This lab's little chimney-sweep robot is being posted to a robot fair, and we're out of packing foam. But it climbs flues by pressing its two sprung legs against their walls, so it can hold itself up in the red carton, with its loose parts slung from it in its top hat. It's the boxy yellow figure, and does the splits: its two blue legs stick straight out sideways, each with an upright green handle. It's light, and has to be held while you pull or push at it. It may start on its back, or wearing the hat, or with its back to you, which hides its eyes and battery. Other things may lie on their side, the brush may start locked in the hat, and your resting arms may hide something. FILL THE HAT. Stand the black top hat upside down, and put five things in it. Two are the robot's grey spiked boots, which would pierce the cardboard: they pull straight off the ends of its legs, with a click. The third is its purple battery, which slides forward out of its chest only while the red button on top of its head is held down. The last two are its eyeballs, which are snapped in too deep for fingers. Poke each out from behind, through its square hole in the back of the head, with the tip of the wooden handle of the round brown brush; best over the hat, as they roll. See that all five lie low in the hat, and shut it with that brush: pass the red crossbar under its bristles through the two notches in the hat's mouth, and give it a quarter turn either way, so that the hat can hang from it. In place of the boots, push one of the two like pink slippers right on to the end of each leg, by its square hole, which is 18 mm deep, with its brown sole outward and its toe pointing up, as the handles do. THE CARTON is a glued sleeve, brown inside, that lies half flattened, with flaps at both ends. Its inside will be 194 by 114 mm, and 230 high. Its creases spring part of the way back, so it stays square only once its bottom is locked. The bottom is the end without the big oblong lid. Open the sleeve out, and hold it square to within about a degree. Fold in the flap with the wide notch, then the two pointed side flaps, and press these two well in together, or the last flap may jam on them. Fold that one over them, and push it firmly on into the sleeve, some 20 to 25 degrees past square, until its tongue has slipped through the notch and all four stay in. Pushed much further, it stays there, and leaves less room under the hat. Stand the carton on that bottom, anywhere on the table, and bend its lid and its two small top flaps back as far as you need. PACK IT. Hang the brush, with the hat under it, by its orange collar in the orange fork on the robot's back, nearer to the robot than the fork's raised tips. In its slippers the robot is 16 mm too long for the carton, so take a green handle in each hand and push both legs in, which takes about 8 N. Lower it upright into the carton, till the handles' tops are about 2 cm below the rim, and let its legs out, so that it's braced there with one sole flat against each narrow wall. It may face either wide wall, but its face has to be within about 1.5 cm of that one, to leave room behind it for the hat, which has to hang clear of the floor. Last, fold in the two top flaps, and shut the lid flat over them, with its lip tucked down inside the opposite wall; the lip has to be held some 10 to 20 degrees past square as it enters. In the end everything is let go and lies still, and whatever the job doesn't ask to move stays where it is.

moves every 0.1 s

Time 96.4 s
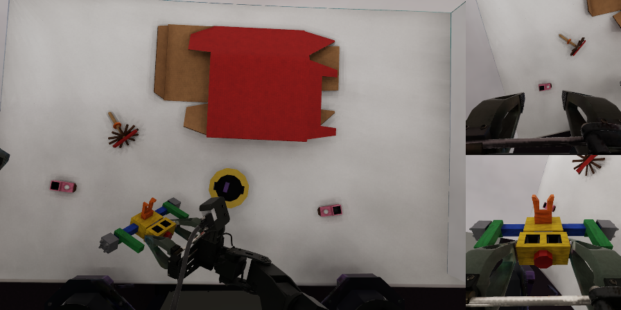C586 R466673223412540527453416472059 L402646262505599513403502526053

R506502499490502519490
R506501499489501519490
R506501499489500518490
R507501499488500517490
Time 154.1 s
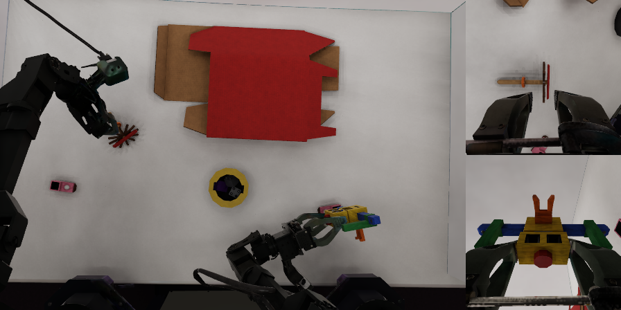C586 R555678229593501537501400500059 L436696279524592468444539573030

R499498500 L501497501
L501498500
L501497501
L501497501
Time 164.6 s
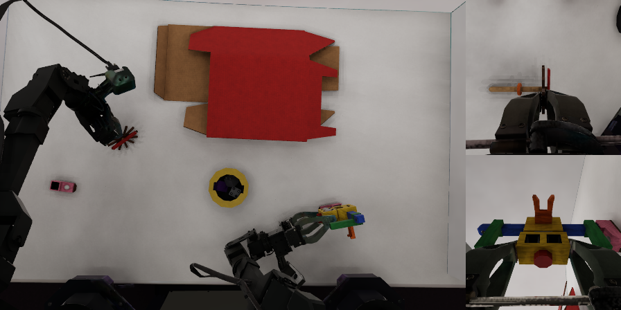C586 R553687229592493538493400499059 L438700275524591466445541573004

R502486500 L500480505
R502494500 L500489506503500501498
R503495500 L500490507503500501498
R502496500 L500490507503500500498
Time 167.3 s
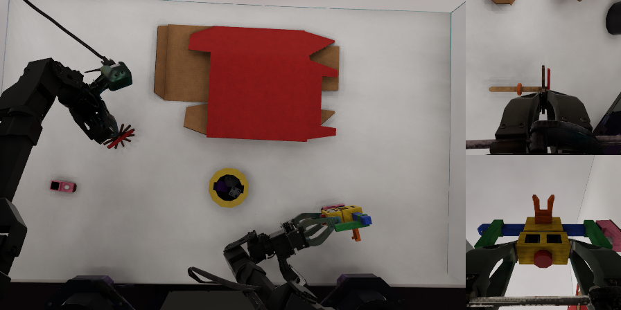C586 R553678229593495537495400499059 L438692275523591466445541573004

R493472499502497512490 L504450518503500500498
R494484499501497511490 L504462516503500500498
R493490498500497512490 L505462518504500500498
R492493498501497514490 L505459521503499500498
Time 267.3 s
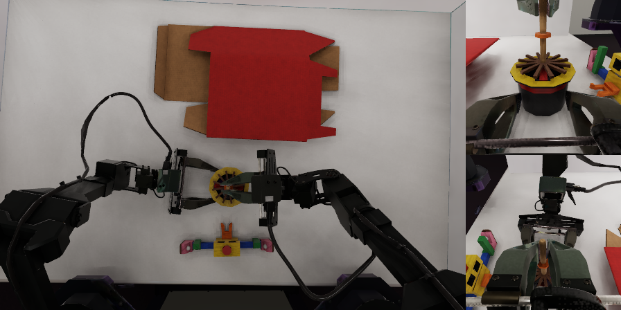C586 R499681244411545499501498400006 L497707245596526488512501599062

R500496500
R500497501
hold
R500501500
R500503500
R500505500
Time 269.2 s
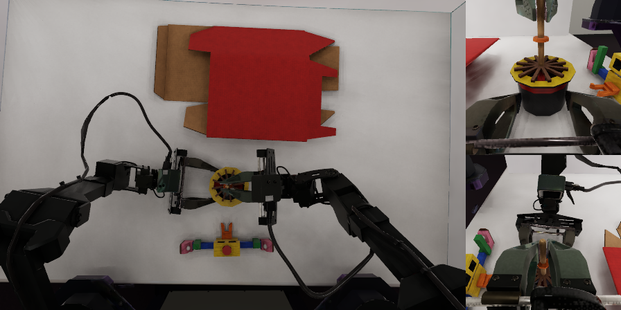C586 R499682245410544499501500400006 L497707245596526488512501599062

R501505498
R501505498499508500494
R500505499499516500494
R500504499499521500494
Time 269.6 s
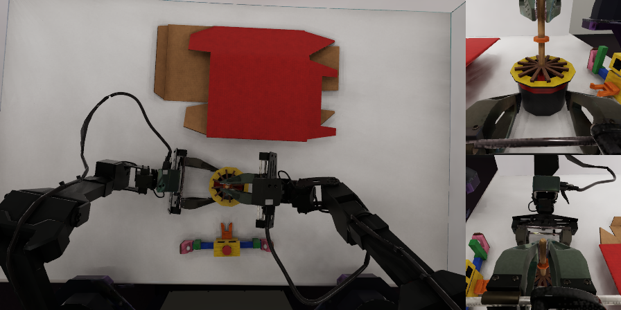C586 R499682245410542510490500401006 L496707245596526488512501599062

R501505499498523499494
R502504500498524499494
R504505501498524499494
R504505500497524500494
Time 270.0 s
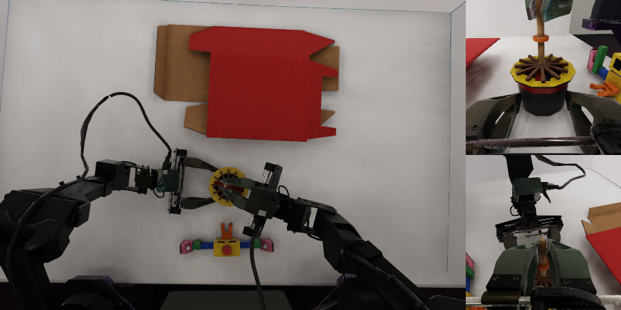C586 R498682245416542534463501407007 L496707245596526488512501599062

R504505499497524500494
R504505499497516500494
R504506498497508499494
R504506497498503499494
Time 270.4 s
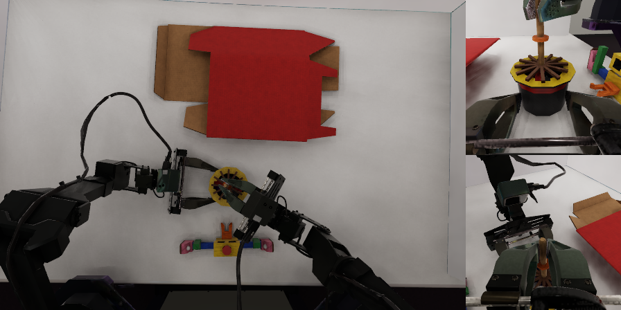C586 R498682246423542547448500415007 L496707245596526488512501599062

R504506496
R504506497
R504506497
R504506497
R504506496
R503506496
R503506496
R504506496
R503506496
R504506497
R503506497
R503506496
R504506496
R503506497
R504505497
R503506497
R503506497
R503506496
R504506496
R503506496
R503506497
R504506497
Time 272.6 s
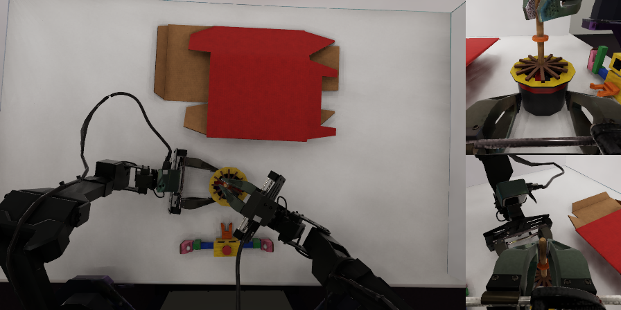C586 R498682246423542548447500415007 L496707245596526488512501599062

R503505496498499498529
R503503497498500499529
R503502498499500499522
R503502498499500499505
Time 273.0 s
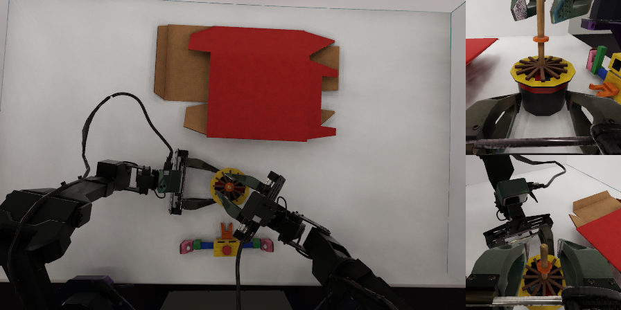C586 R498682245423543547448500415034 L497707245596526488513501599062

R503502497 L498500502
R503502498 L498500503
R503502498495500493500 L498499502
R504502498491500487500 L497500501
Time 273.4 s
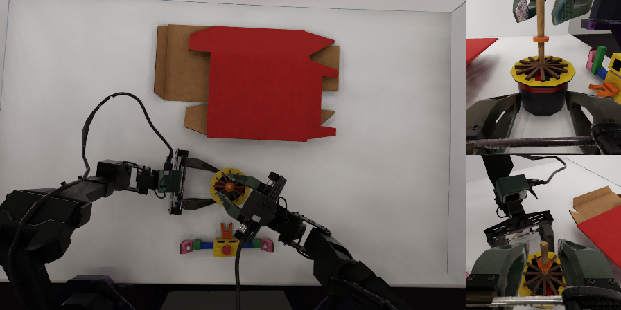C586 R499683245426549546447499415034 L497707245596526488513501599062

R502500499490500483500 L498500502
R500499499490499481500 L498500503
R499499498491498482500 L498500502
R501498502496498485500 L498499502
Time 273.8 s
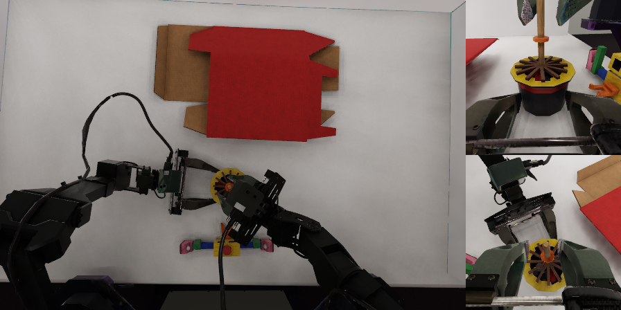C586 R499682243437569537445495416034 L497707245596526488513501599062

R500498501498496488500 L498500503
R501498503499497489500 L498500502
R499498501499496490500 L498499502
R500498502499496489500 L497500501
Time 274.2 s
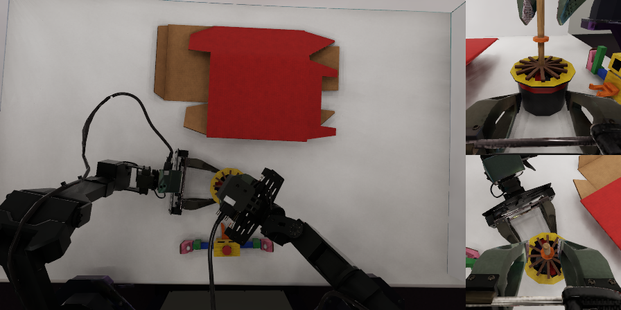C586 R499682243445577532445495417034 L497707245596526488513501599062

R501498504501496490500 L498500502
R502497505499496486500 L498500502
R502496505495497483500 L498500502
R502496504493496479500 L498500503
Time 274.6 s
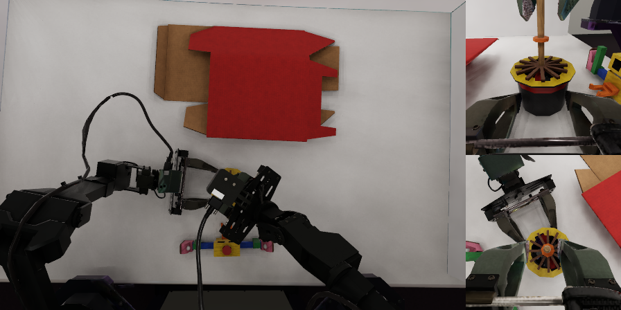C586 R499681243457587525445496417034 L497707245596526488513501599062

R503499504492496477500 L498500502
R503500504491497478500 L498500503
R502500504491498479500 L498500502
R502500503490498479500 L497500502
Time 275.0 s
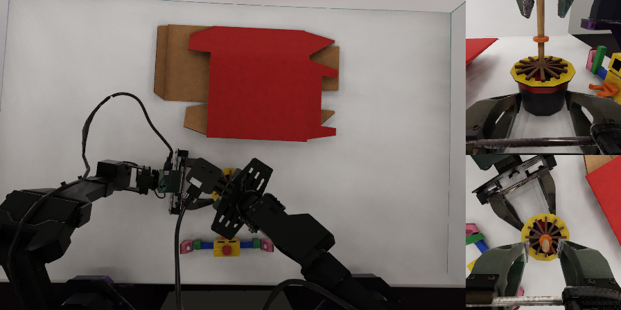C586 R501680243480597512446499416034 L497707245596526488513501599062

R500498504490499480500 L498500501
R500498503488499483500 L498500501
R499499503492499489500 L498500501
R499499504497500495500 L498500502
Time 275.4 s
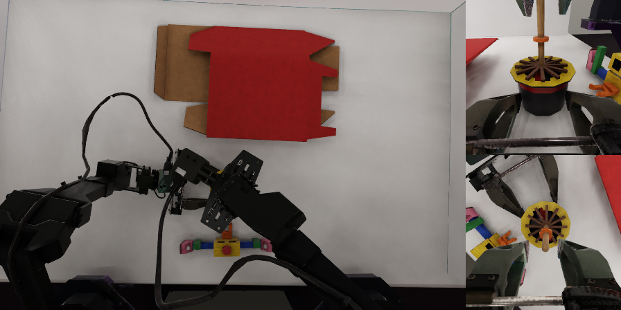C586 R501680243498600498447497415034 L497707245596526488513501599062

R498500504 L498500502
R497500504 L498500501
R498500504 L498500502
R498501504 L498500502
R498500504 L498500501
R497500504 L498499502
R498500504 L498500502
R497500504 L498500503
R498500504 L498500502
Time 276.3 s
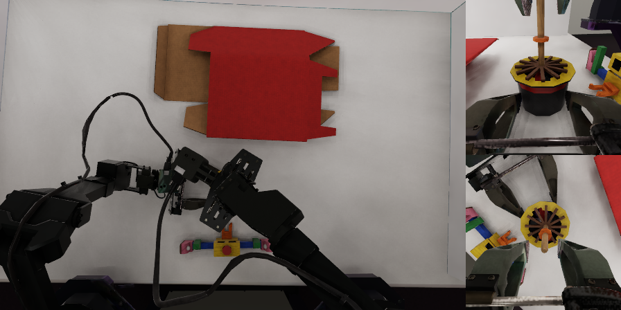C586 R501680243499600498447498415034 L497707245596526488513501599062

R498500503 L498500501
R499501502 L498500502
R498500502 L498500503
L499500501
L498499502
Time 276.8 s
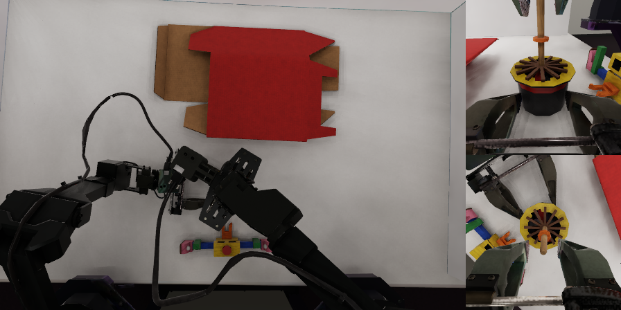C586 R500680244499600498447498415034 L497707245596526488513501599062

L498500502
L498500503
L498500502
L498499502
L498500501
L498500502
L498499503
L498500503
L499499502
hold
R500500499501477501500 L498500502
R500500500501455501500 L498500501
R501500499501443501500 L498500502
R502500499502440501500 L499499502
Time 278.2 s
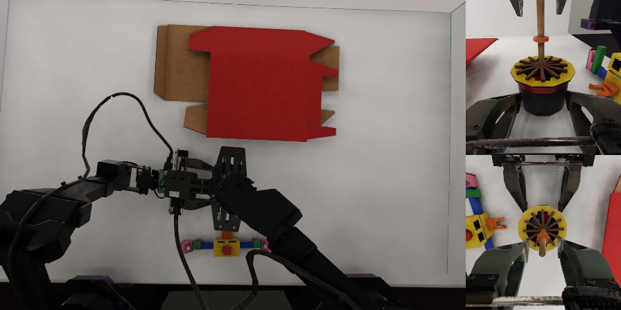C586 R500680244498600499500499400035 L497707245596526488513501599062

R503500499501440500500 L499500502
R502500499501440500500 L498500502
R503500499501441500500 L498500501
R503500499501441500500
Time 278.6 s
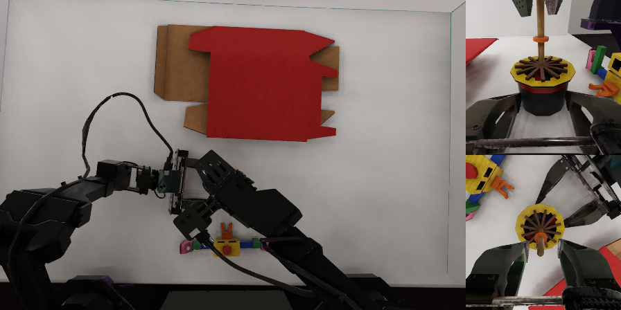C586 R501680245497600499571501430034 L497707245596526488513501599062

R503500499501464500465 L498500502
R503500500500486500465 L498500502
R503500499499497500478 L498500502
R503500499499499500492
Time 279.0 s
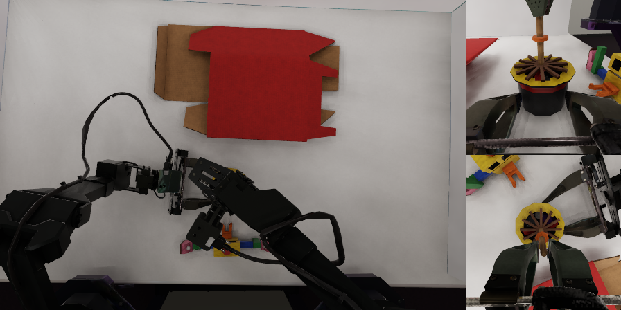C586 R501680245497600499585502447008 L497707245596526488513501599062

R503500500499500500492
R503500499499500500492
R503500500
R503500500
R503500500
R503500499
R503500500
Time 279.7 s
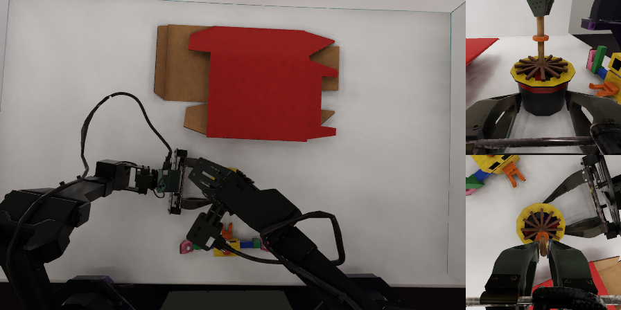C586 R501680245497600499585502448008 L497707245596526488512501599062

R503500500
R503500500
R503500499
R503500500
R502500499
R503500500
R502501499
R502500499
R502500499
R502501499
R502500499
R502500500
R502500499
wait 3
R502500500500514499493
R502500499499527499493
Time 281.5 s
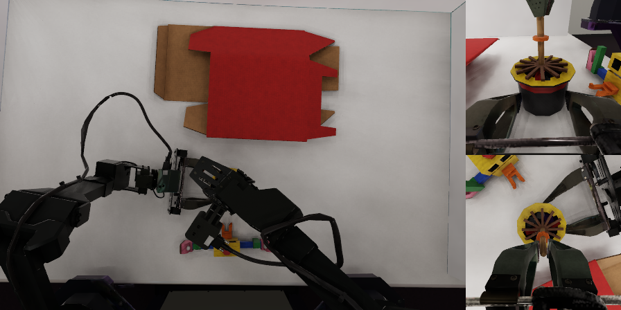C586 R501680245497600498580501440008 L497707245596526488513501599062

R501500500499535499493
R500500500500536500493
R499500500500536500493
R499500499500536500493
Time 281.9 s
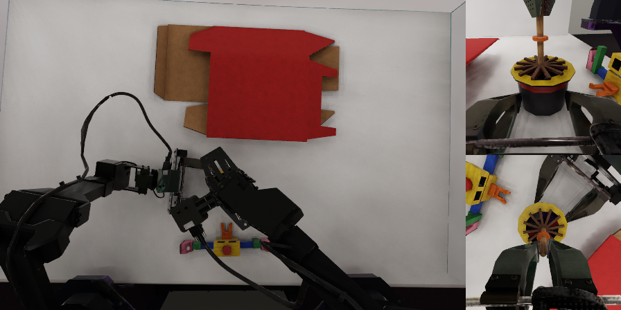C586 R501680245498600498545500411008 L497707245596526488512500599062

R499499499499536500493
R499499499499536500493
R499499499500536500493
R499499500500536500493
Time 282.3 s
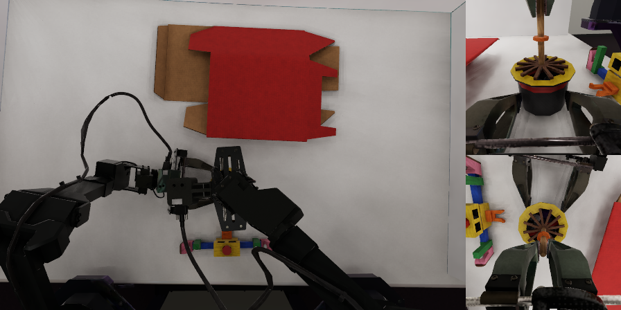C586 R501680244498600498499498400008 L497707245596526488512500599062

R499499499500535500493
R499499499500535500493
R498499499500522500493
R499499499500509500493
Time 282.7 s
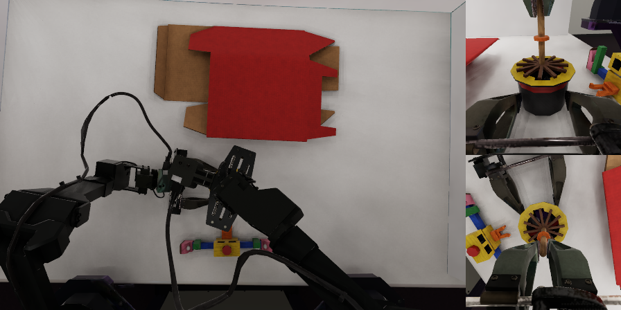C586 R501680244498600499464498407008 L497707245596526488512500599062

R498499499
R498499500
R498499500
R498499499
R498499499
R498499500
R498499500
R497499500
R498499500
R498499500
R497499500
hold
R498499500
R498499500
R498499501
R498499500
R498499500
R497498500
R497499500
R498499500
R498499501
R498499500
R498499500
R497497500
R498495500500500501493
R497493500
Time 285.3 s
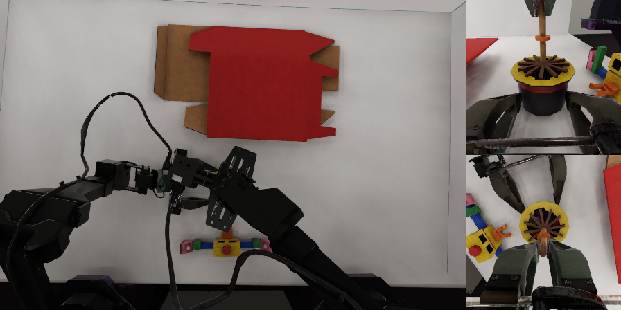C586 R501680244499600498464497407008 L497707245596526488512500599061

R497491501
R497492501
R497493502
R497493503
R497493502
R497493502
R496493502
R496493502
R496493502
R497493503
R497493502
R497493503
R497493503
R497493502
R497494502
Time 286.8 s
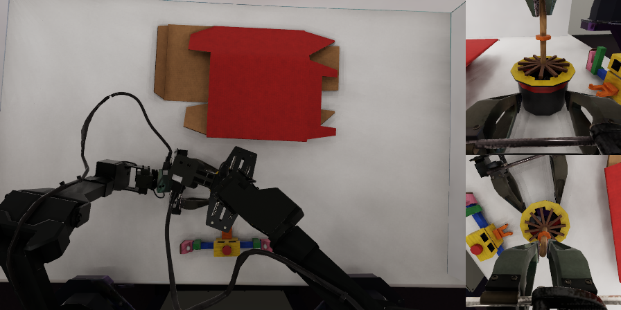C586 R501679244499600497463497407008 L497706245596525488513500599061

R497494503
R497495502
R497495502
R497498502
R497500502
R497501502
R498503501
R498503501501500501525 L501501498500501500514
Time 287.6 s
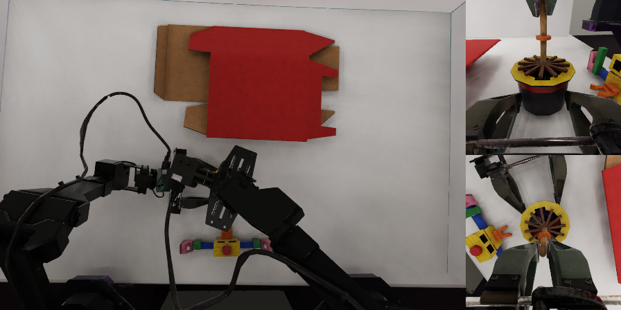C586 R501679244498600498463497407010 L496706246596525489511500599061

R498502500501500501525 L501501497
R500503499500500500519 L502501497
R500505498 L502500497
R500505498 L502500497
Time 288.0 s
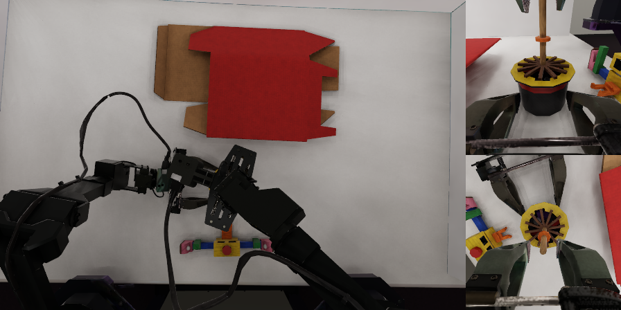C586 R500679245497600499463498407031 L496707246596526489512500599065

R500505498 L502500497
R500505498 L502500497
R500505498 L502500497
R501505498 L502500497
R500505498
R500505498 L501501498
R501505498 L501501498
R500495498500500502500
R501486499502500505500
R501479499503500507500 L491495500
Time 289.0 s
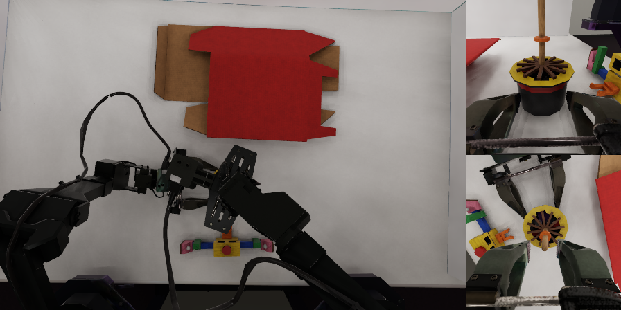C586 R499674244492600501464498407031 L496707245596525488512501599065

R503480498502501507500 L482489502
R510487502499500506500 L471482504
R517493506497500506500 L465477506
R523498508496500506500 L476483503
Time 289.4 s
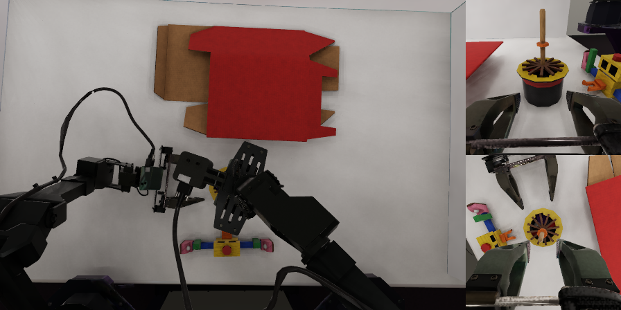C586 R502666246482598502465495406031 L487702247596525488513500599065

R525498509496501506500 L489490501
R524499507496501506494 L498495498
R523500507497501506494 L500496498
R524500507497501507494 L500497499
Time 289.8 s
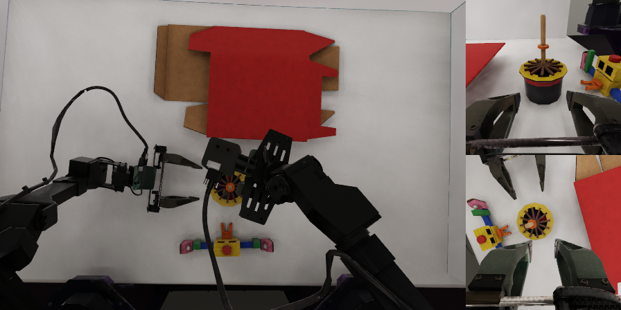C586 R510663250473596501466491406026 L486701247596525488513500599065

R523501507497501507500 L500497499
R524501507498502507500 L500497500
R524502508498502507500 L500497500
R524503508498502507495 L500497500
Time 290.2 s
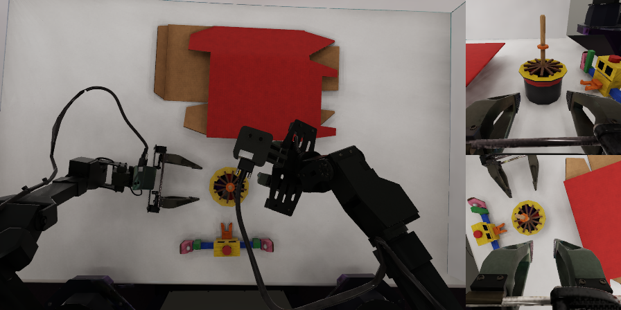C586 R518660254464593502467489406023 L486701247596525488513500599065

R525503508498502507495 L500498500
R525503508499503508495 L500497500
R525504508499503508500 L500498500
R526505508500504508500 L500497500
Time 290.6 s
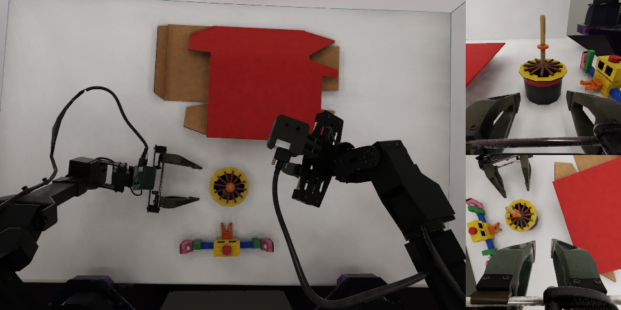C586 R527658258455589505466488407018 L486701247596525488513500599065

R526505508500504507500 L500497500
R526505508500504508495 L500497500
R525506509501504508495 L500498500
R526507509501504508495 L500498500
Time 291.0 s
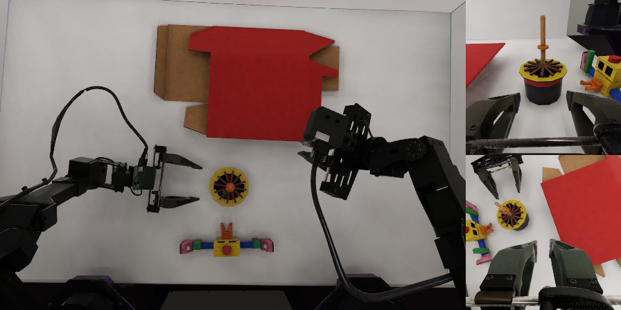C586 R536656263447584511464489407013 L486701247596525488513500599065

R526506509501505508500
R527508508501505508500
R527508509502505507500
R528509509502506507500
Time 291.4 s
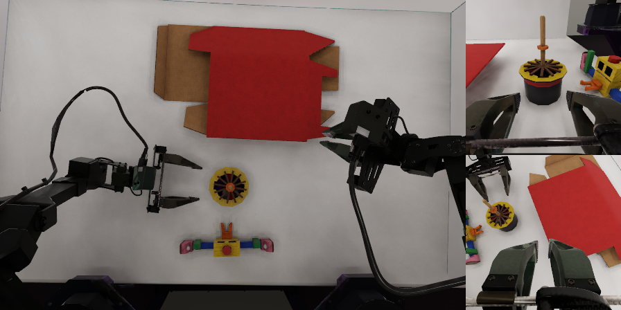C586 R546655267441578520461493408011 L486701246596525488513500599065

R528510509502506507500
R528512509502506508495
R528514510502505508495
R518514505500504506500
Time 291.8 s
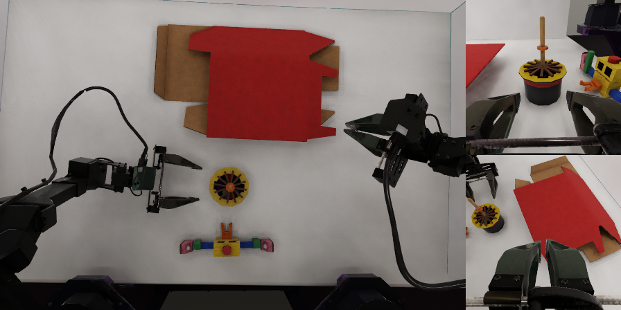C586 R556654271437572530456499410004 L486700246596525488513500599065

R516514504499504505500
R515514504499503505500
R517515505500504505500
R513514504498504504500
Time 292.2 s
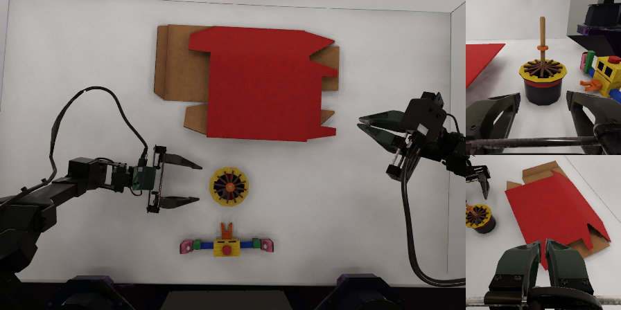C586 R562654273436568535453502412003 L486700246596525488512500599065

R509514502498503504496
R508514502498502504500
R509514502498502503500
R508514501498502503500
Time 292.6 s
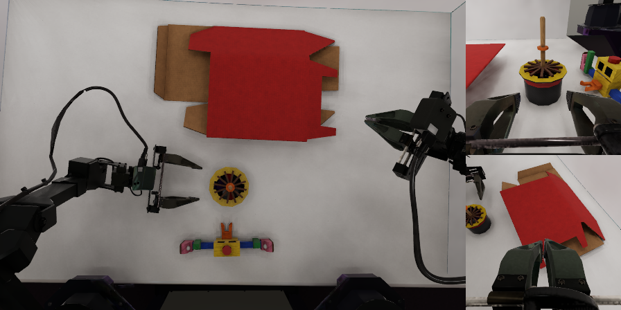C586 R565654274435566538452503412000 L486700247596525488512500599065

R507513502498502503500
R506513502498503503500
R507513502498503503500
R506514501497502503500
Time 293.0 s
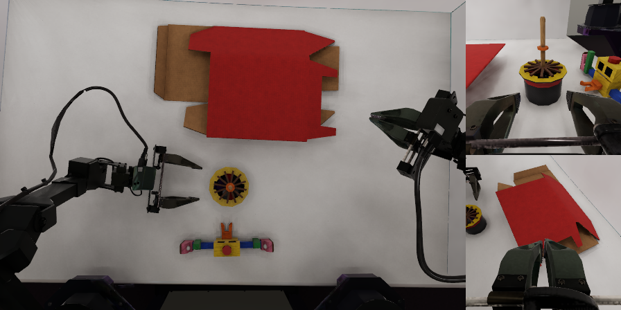C586 R567654275435564541451505413000 L486700247596525488512500599065

R503514499496501503500
R501513499496501503500
R500512499496501503500
R500512499496501502500
R500513498496501502500
R500512499496501502500
R500512499497501502500
R500512499497501502500
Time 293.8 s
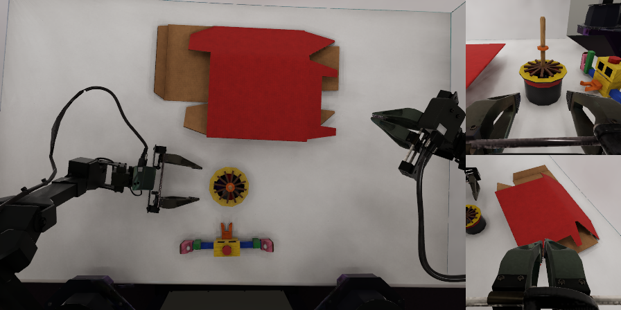C586 R568655276435564541450505413000 L486700247596525488512500599065

R500512499496501502500
R500513499496501502500
R500512498496501502500
R500513498496501502500
R500513498496501502500
R500513498496501502500
R500512498496501502500
R500512498496501502500
R500512498496501502500
R500512498496501502500
R500512498496501502500
R500511498497501502500
